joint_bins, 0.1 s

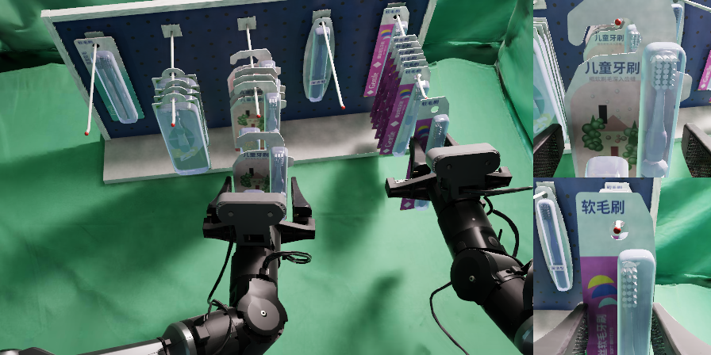R joints 18 77 -43 34 -20 -33, 404 -214 261, 97 10 -23, 11 -99 1, 40. L joints -66 98 -63 -88 -62 66, 347 26 248, 97 -2 -22, -3 -100 0, 83. Camera -8 4 908, 49 2 -87, 0 -100 -2

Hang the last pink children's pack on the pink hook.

128 128 128 128 128 128 72 131 131 125 129 130 129 180
